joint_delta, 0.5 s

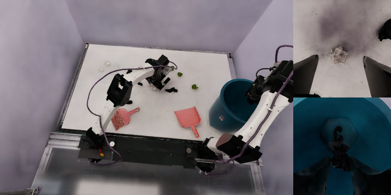R joints -32 76 98 -80 2 0, 215 -450 300, 43 -31 -85, -55 -83 2, 32. L joints -38 140 122 -55 2 1, 407 -4 29, 22 -19 -96, -63 -78 1, 83. Camera -161 19 947, 46 3 -89, 8 -100 1

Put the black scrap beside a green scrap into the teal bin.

R498524451518474498498 L500499494491485489501
